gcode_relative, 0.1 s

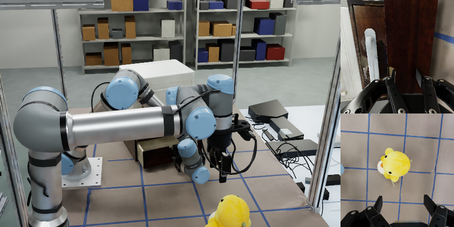R 535 -220 344, 1 -2 -100, 7 -100 2, 87. L 479 392 72, -25 95 -18, 5 -17 -98, 50. Camera 256 -1149 988, 12 90 -41, 99 -13 0

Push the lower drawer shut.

T1 G91 G1 X0.0 Y0.0 Z0.0 A0.0 B0.0 C0.0 S87.8
T2 G91 G1 X0.0 Y-1.8 Z-0.2
